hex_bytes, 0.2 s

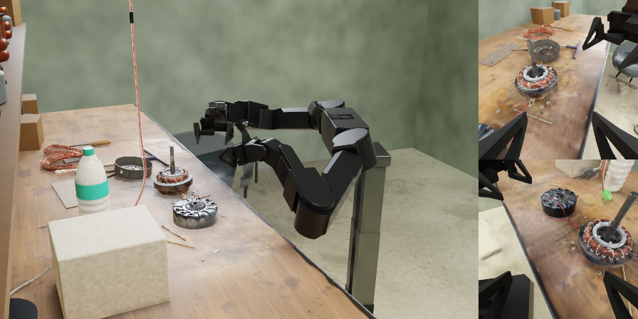R -99 607 1856, -9 47 -88, -99 0 11, 99. L -34 594 1675, -73 32 60, 64 0 77, 70. Base. Camera 756, 0 34 94, 100 0 0

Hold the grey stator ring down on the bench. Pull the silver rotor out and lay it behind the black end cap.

8008008008008008000238008008008008008004CA8768357E9
